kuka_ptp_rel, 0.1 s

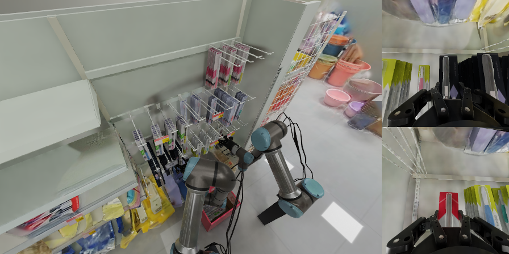R joints 92 -40 124 -254 -86 -1, 643 -178 680, 98 10 -18, -10 99 0, 58. L joints 47 -39 128 -254 -46 -10, 618 213 673, 98 4 -18, -5 100 0, 57. Camera 70 433 1690, 58 -34 -74, -50 -86 0

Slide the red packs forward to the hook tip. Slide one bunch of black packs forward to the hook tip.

R: PTP_REL {A1 -0.01, A2 -0.12, A3 0.96, A4 -0.84, A5 0.01, A6 0.00}
R: GRIP(19.9)
L: PTP_REL {A1 -0.46, A2 -0.01, A3 0.57, A4 -0.44, A5 0.44, A6 -0.17}
L: GRIP(19.5)
